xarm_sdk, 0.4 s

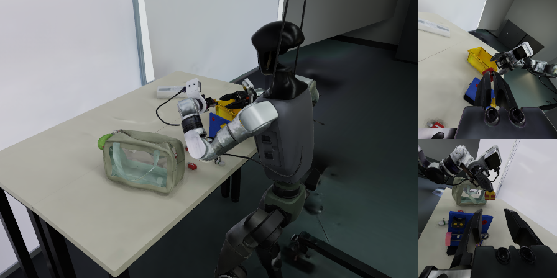R 273 -100 158, 37 92 9, 87 -38 32, 37. L 288 -33 188, 15 -95 -26, -86 -26 45, 3. Camera -434 949 760, 51 -69 -52, -80 -60 0
right.set_servo_cartesian([273.2, -99.7, 157.8, 74.7, -70.5, 172.4])
right.set_gripper_position(379)
left.set_servo_cartesian([287.6, -32.6, 188.2, 120.7, -58.8, -18.2])
left.set_gripper_position(33)

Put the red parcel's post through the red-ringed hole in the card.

right.set_servo_cartesian([268.6, -84.7, 156.0, 62.4, -67.8, 185.4])
right.set_gripper_position(369)
left.set_servo_cartesian([277.8, -35.7, 191.5, 110.1, -59.3, -8.9])
left.set_gripper_position(0)
